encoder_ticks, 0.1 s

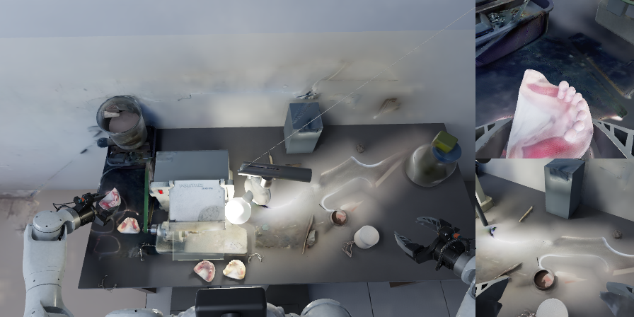R joints -148 -44 169 -101 34 27 78, 260 -504 298, 69 41 -59, 50 -87 -1, 79. L joints 90 -29 -86 -67 -27 9 -55, 438 450 66, 57 -45 -69, -63 -78 -1, 62. Camera 32 -14 1251, 44 -1 -90, -2 -100 0
367,1543,3971,901,2438,2358,2930,79,3067,1714,1073,1283,1739,2149,1420,62

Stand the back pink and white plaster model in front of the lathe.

367,1543,3971,901,2438,2358,2930,79,3334,1731,920,1086,1678,2177,1515,20
